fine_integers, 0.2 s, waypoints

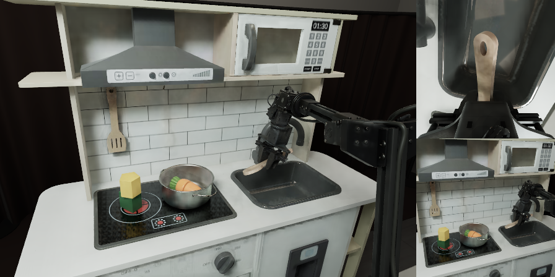R 360 -84 67, 7 14 -99, -99 -14 -9, 17. Camera -102 289 356, 84 -39 -38, -41 -91 3
35960,-8380,6679,-22642,19473,516,1652

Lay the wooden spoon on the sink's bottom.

35508,-11896,1505,-21142,20648,2522,180
